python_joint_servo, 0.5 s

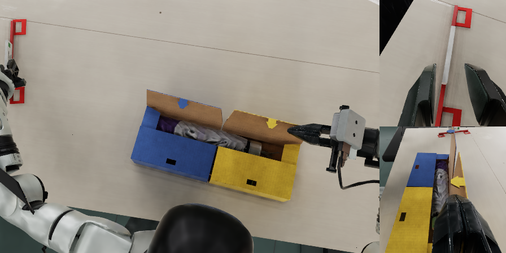R joints -58 -62 31 17 52 10 84, 284 -96 182, -8 93 -35, 100 8 1, 0. L joints -13 70 23 37 -50 46 -10, 261 501 51, 65 41 -64, 53 -84 1, 29. Camera 77 26 922, 21 7 -98, 33 -95 0
right.servo_j([-1.016, -1.082, 0.533, 0.291, 0.912, 0.176, 1.474])
right.gripper.move(0.000)
left.servo_j([-0.223, 1.227, 0.402, 0.651, -0.874, 0.806, -0.177])
left.gripper.move(0.029)

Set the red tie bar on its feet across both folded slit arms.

left.servo_j([-0.372, 1.195, 0.269, 0.863, -0.772, 0.678, -0.268])
